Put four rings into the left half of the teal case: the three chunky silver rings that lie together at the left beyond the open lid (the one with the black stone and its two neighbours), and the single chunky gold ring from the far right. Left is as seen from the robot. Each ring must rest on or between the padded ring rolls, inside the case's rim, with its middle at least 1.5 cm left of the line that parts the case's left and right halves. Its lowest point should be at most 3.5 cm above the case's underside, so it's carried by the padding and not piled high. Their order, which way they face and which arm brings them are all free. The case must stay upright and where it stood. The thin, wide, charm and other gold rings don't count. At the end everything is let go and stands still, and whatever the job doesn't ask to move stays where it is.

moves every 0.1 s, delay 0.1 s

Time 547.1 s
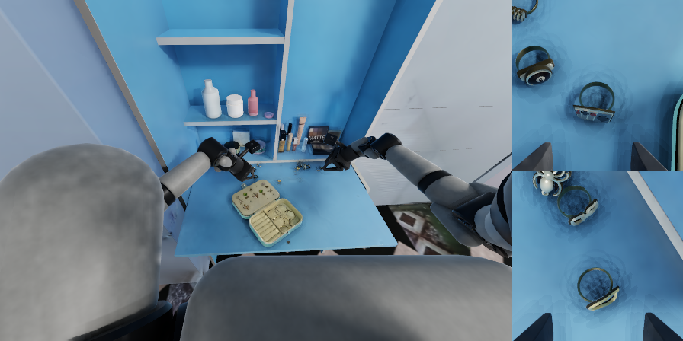C546 R575638386450582526546500589041e601573286 L497637373545583534562499422034e435581284

L502499500
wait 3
R497505502500500500495 L505505504
R494509504500500500495 L508510507
R493508503 L507509505
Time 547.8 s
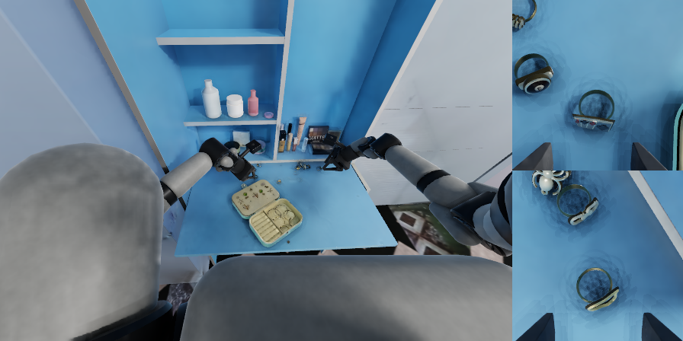C546 R574639387450583526546500589037e601573286 L498638374545582535562499422034e436581285

R493505503 L505507504500500501500
R495504504 L505507506
R496505504 L506507505
R497503503 L503504503
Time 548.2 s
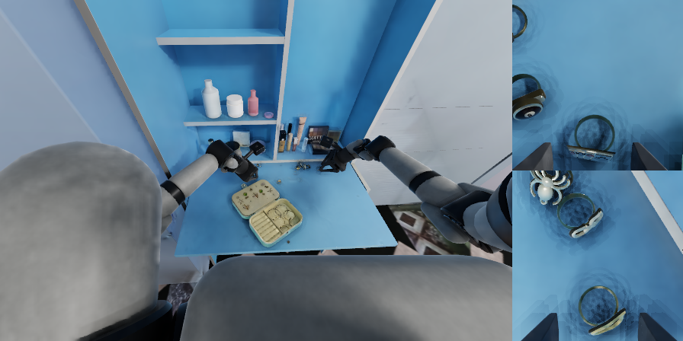C546 R572642387449583525545501589036e598575288 L501641376544583535562500421034e440583287

R497503503 L501505503
R497503503 L501506503
R498503503 L502505501
R499502503 L502504501
